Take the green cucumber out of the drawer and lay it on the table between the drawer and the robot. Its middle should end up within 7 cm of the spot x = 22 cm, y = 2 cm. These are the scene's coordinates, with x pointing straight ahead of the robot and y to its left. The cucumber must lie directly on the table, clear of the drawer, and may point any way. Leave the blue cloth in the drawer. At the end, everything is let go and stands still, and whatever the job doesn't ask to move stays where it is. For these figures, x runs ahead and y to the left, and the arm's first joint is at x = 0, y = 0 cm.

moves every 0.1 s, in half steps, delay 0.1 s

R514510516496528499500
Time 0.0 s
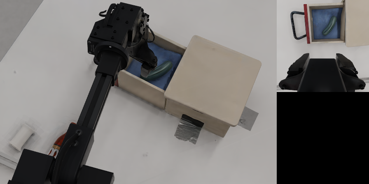C567 R497671337502600509415497552052

R526518532490552499500
R536532545486558500500
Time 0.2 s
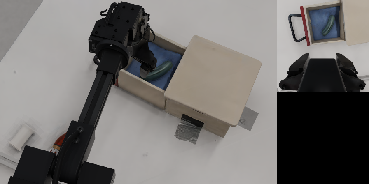C567 R497672339502600507423497564052

R544538546484560500500
R541544542484562500500
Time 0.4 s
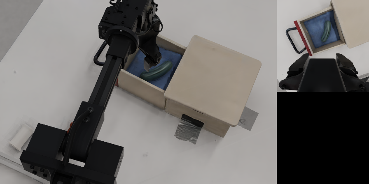C567 R501675344503600504440499580052

R539546538484562500500
R520556519488532500500
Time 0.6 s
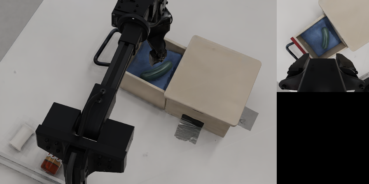C567 R505679349502600499460502592052

R508568503492508499500
R501558496
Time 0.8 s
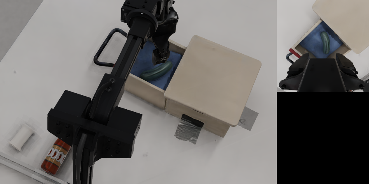C567 R507683351501600496469504595052

R499548496
R498528498
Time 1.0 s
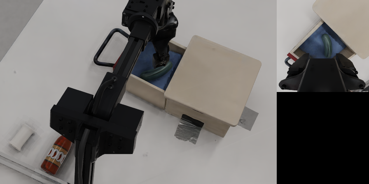C567 R507688351501600496470504595052

R498512498
R498504498
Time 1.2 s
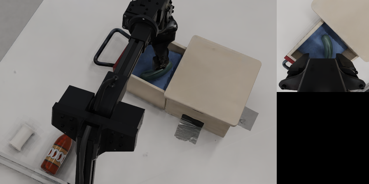C567 R507690351501600495470505595052

R498504498
hold
hold
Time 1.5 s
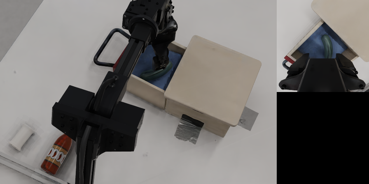C567 R508690351501600495470505595052

hold
hold
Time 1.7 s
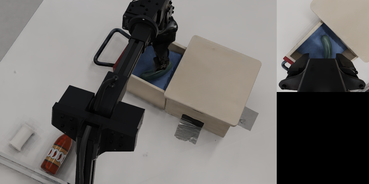C567 R508691351502600495470505595052

hold
R502522498
R502540498
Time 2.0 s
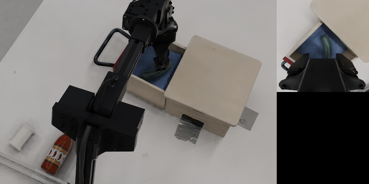C567 R508691351502600495470505595052

R500532498
R500530498498498500500
